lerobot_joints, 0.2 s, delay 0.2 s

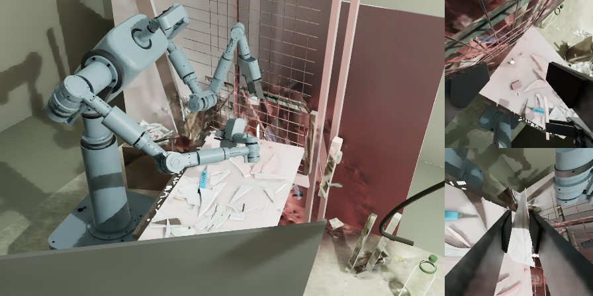R joints 4 98 33 -46 98 90 -157, 322 141 179, -65 61 -45, 6 63 77, 25. L joints 2 109 -89 -119 27 143 -28, 410 395 275, 29 0 -96, 62 -76 19, 88. Camera 922 -1475 1290, -28 78 -56, 94 34 0
{"right_j1.pos": 3.6, "right_j2.pos": 98.0, "right_j3.pos": 33.4, "right_j4.pos": -46.2, "right_j5.pos": 97.9, "right_j6.pos": 89.8, "right_j7.pos": -156.6, "right_grip.pos": 29, "left_j1.pos": 1.7, "left_j2.pos": 108.6, "left_j3.pos": -88.7, "left_j4.pos": -119.4, "left_j5.pos": 27.3, "left_j6.pos": 143.0, "left_j7.pos": -27.6, "left_grip.pos": 100}

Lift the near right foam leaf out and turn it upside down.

{"right_j1.pos": -6.9, "right_j2.pos": 94.8, "right_j3.pos": 52.8, "right_j4.pos": -39.1, "right_j5.pos": 117.3, "right_j6.pos": 95.4, "right_j7.pos": -160.4, "right_grip.pos": 24, "left_j1.pos": 1.7, "left_j2.pos": 108.6, "left_j3.pos": -88.7, "left_j4.pos": -119.4, "left_j5.pos": 27.3, "left_j6.pos": 143.0, "left_j7.pos": -27.6, "left_grip.pos": 100}
